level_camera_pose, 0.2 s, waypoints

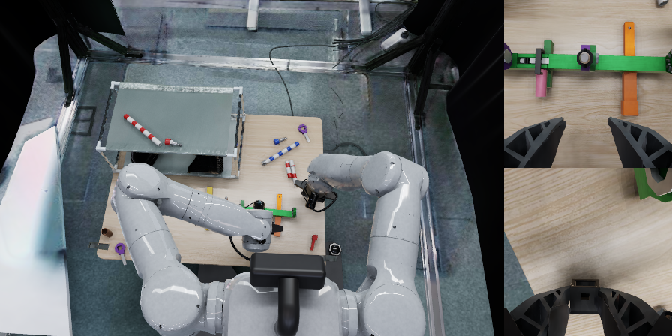R 220 1286 422, 0 100 1, -92 -1 40, 24. L 19 1193 289, 3 96 27, 100 -1 -7, 39. Camera 1304, 0 92 38, 100 0 0
R555821356500600501408499540024 L505798322503596527600499493039

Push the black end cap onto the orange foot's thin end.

R554812356500600500408500540011 L507800323502596529592510462039
